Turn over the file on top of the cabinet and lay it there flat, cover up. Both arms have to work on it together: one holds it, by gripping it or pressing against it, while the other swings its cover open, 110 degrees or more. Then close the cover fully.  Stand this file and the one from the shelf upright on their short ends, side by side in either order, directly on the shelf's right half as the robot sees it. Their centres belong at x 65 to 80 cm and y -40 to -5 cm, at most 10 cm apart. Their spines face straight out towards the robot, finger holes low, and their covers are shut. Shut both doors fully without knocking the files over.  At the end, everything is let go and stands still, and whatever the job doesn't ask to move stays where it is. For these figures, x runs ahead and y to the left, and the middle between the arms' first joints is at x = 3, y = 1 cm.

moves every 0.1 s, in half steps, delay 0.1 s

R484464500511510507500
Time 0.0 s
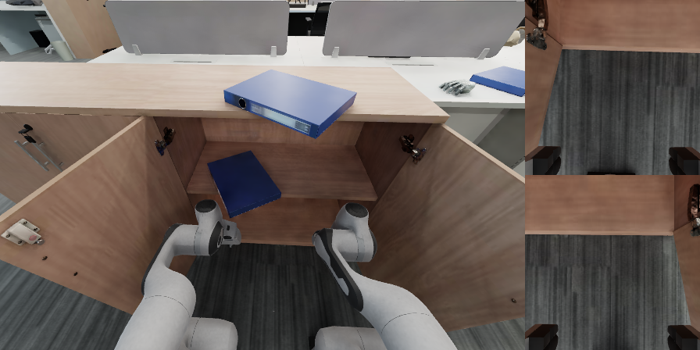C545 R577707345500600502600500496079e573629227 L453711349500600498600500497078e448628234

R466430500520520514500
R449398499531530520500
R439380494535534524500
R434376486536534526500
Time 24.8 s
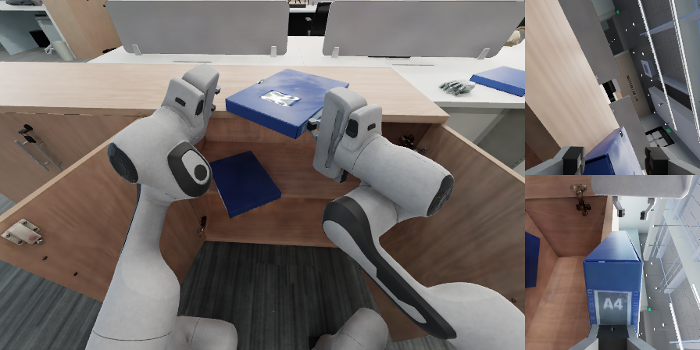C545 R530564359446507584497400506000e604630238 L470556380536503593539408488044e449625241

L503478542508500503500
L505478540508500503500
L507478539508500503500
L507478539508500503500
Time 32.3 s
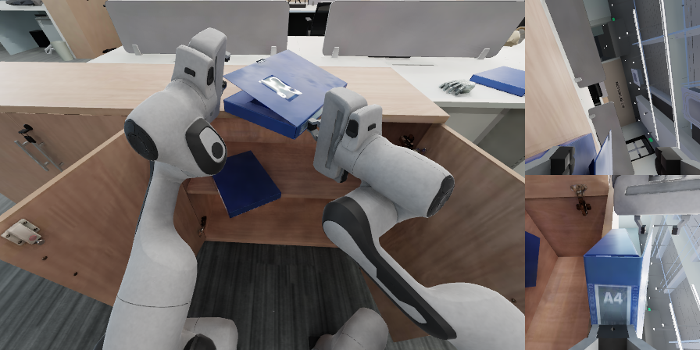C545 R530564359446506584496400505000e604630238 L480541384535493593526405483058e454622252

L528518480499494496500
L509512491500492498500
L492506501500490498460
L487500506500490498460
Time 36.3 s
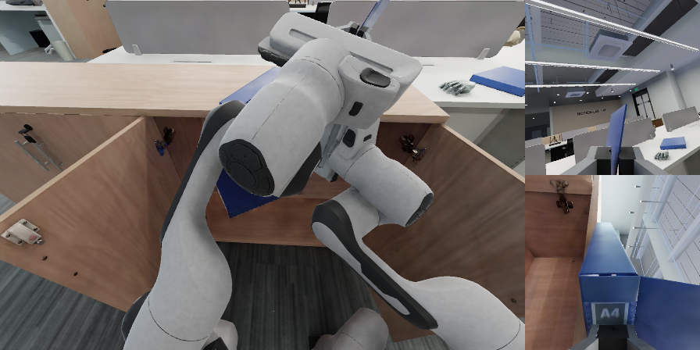C545 R528563360446490583506400492000e604630239 L539514344556473578583521448005e460622261

R495510505 L529494478512510517495
R497508504502500500500 L529494476510510515495
R496508503 L527494474510510515495
R497508504 L527492474510510513495
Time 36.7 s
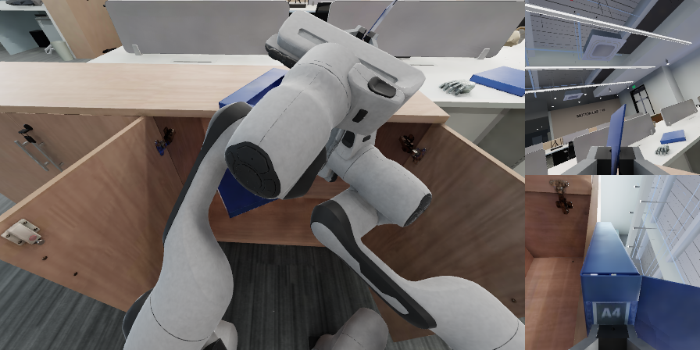C545 R528563360446490583506401492000e603630239 L542515343558474577581529449005e460622261

R497508504 L527494474512510513495
R497508504 L523492475509510511495
R497508504 L519488477507510507495
R497508504 L516486480507508505495
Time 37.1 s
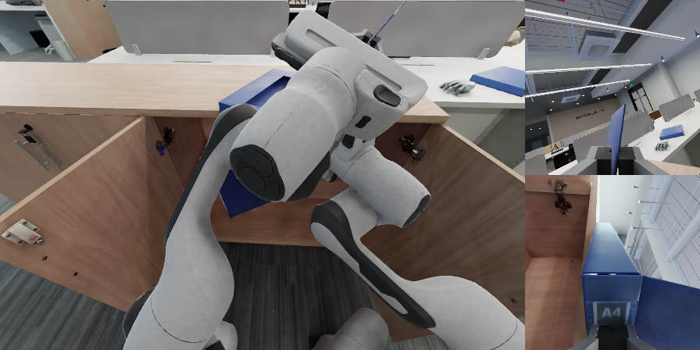C545 R528563360446489583506401491000e603630239 L544517342560475576579534449005e460622261

R497508504 L514486480506508503495
R497510504 L512486480504510503495
R497510504 L512484480504510501495
R497510504 L512484480504510501495
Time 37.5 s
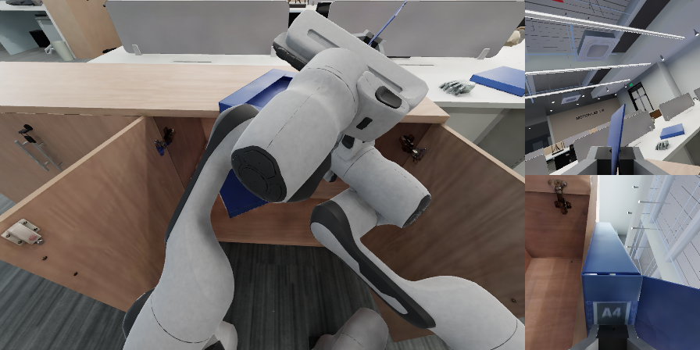C545 R528563360446489583507401491000e603630239 L544517341560475576579536450005e460622261

R497510506 L510484483504510501495
R497510506 L508484485504508499495
R497512506 L508484485502508500495
R497512506 L506484485502508500495
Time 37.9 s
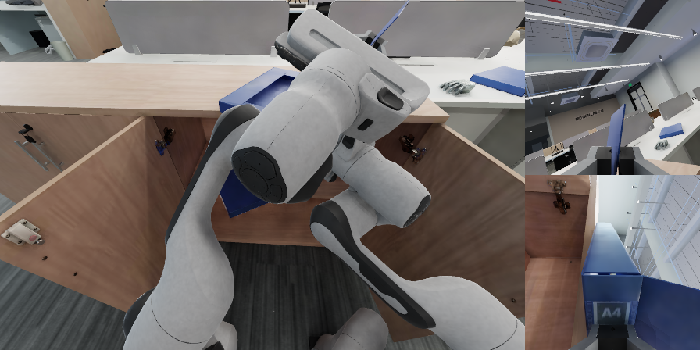C545 R528563360446488583507401490000e603630239 L545517341560475576578536450005e460622261

R497512506 L486478500494508487495
R499512504 L463470513484508472495
R501510504 L443464526476508459495
R502508502 L432460535471508451495
R504506501 L425460544469508450495
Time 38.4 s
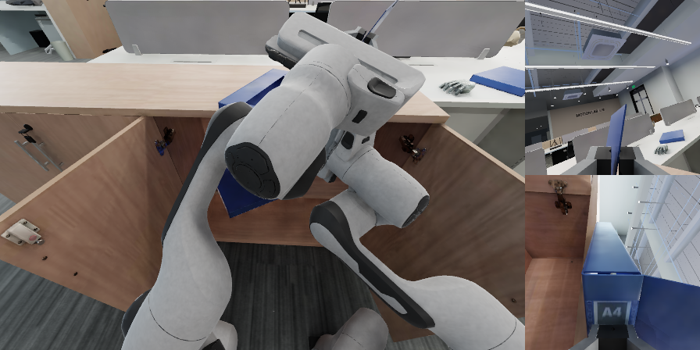C545 R527564360445489583506401491000e603630239 L540515344557474578582524448005e460622261

R506504499 L422464551469508448495
R506504499 L421472557467508448495
R508504499 L419480561465508448495
R508502497 L417490563465508450495
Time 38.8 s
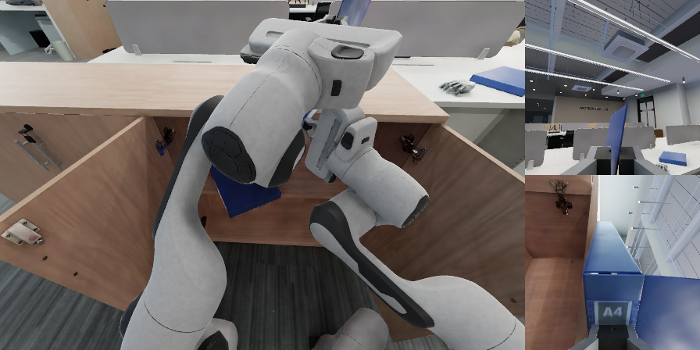C545 R527564361445489583506401491000e603630239 L529512350551472581584497446005e460621262

R510502497 L418498567465508450495
R511500494 L418510569463508450495
R511498494 L419518571463506450495
R513496494 L441520554473506465495
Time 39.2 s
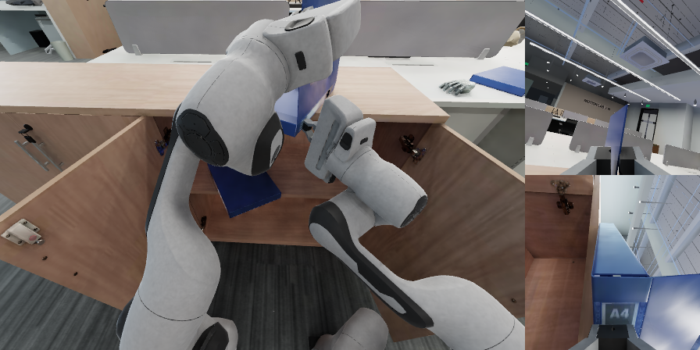C545 R527565361445490583506401492000e603630239 L518511358545472585579469447005e459621264

R515496492 L442530552473504465495
R515494492 L440538552471504463495
R515494492 L447534543474504469495
R515494490 L443546544474504467495
